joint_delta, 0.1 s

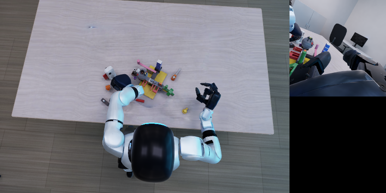R joints 1 -43 10 6 27 -37 -34, 280 -230 190, 63 77 13, 63 -60 50, 22, tips -17 75 127, -15 104 125, -51 51 53. L joints -84 16 -124 40 -86 72 58, 311 183 29, -15 46 -88, 96 29 -1, 17, tips 1 71 125, 2 95 130, 43 43 56. Camera 31 27 996, 23 1 -97, 3 -100 0

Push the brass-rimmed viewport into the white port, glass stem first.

R500500500500500500500505t500500500i500499500m500500500 L497503500511501500505483m500500500
